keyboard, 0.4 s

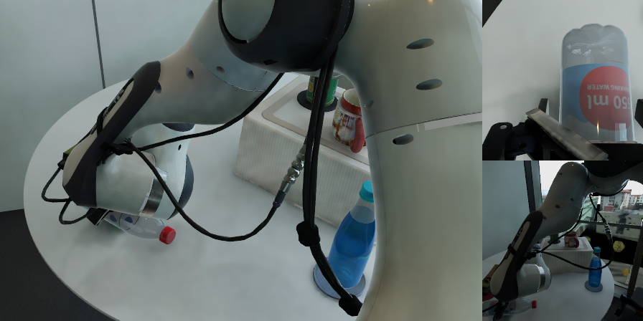R -217 682 675, -43 87 25, 51 0 86, 88. Camera 702, 5 62 78, 100 -8 0

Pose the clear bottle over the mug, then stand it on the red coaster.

> x40
